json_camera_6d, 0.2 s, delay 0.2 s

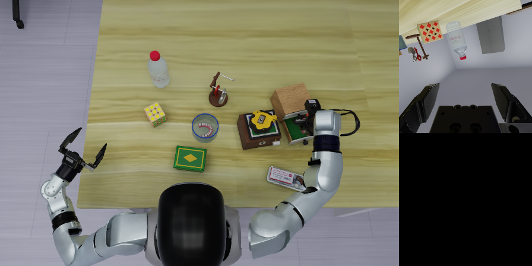R 321 -23 972, -6 0 100, -100 6 -6, 10. L -308 17 897, 50 -81 31, -83 -54 -9, 79. Camera 975, 2 -35 -94
{"right": {"position": [0.321, -0.023, 0.972], "rotation": [0.064, 0.998, 0.000, -0.996, 0.064, -0.056], "gripper": 0.010}, "left": {"position": [-0.308, 0.017, 0.897], "rotation": [-0.239, 0.212, 0.948, -0.834, -0.544, -0.089], "gripper": 0.079}}

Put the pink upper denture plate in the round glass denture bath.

{"right": {"position": [0.269, -0.053, 0.911], "rotation": [0.201, 0.979, 0.041, -0.954, 0.205, -0.218], "gripper": 0.000}, "left": {"position": [-0.308, 0.016, 0.896], "rotation": [-0.239, 0.212, 0.948, -0.834, -0.544, -0.089], "gripper": 0.080}}
